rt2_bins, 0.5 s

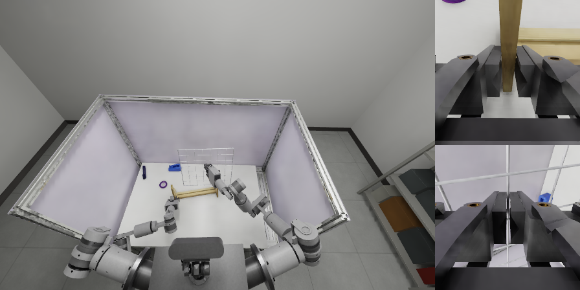R 528 -13 427, 80 33 -50, -52 -1 -85, 3. L 466 248 62, 64 10 -76, 16 -99 0, 11. Camera -102 -40 1403, 64 -4 -77, -3 -100 3

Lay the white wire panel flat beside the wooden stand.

0 144 38 100 128 197 125 255 122 126 129 128 127 171 255
